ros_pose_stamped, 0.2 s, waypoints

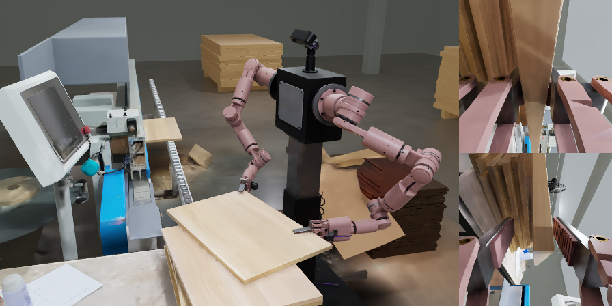R 334 162 139, 53 85 -1, 0 1 100, 45. L 267 522 145, 99 -12 1, -1 0 100, 15. Camera 935 1679 923, -32 -88 -34, -94 34 0
right_pose: {position: {x: 0.3337, y: 0.1623, z: 0.1386}, orientation: {x: 0.194, y: 0.682, z: 0.678, w: 0.194}}
right_gripper: {position: 0.0449}
left_pose: {position: {x: 0.2670, y: 0.5221, z: 0.1453}, orientation: {x: 0.528, y: 0.467, z: 0.471, w: 0.531}}
left_gripper: {position: 0.0152}

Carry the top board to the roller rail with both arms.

right_pose: {position: {x: 0.3426, y: 0.1731, z: 0.1395}, orientation: {x: 0.193, y: 0.682, z: 0.678, w: 0.194}}
right_gripper: {position: 0.0447}
left_pose: {position: {x: 0.2669, y: 0.5222, z: 0.1453}, orientation: {x: 0.528, y: 0.467, z: 0.471, w: 0.531}}
left_gripper: {position: 0.0000}
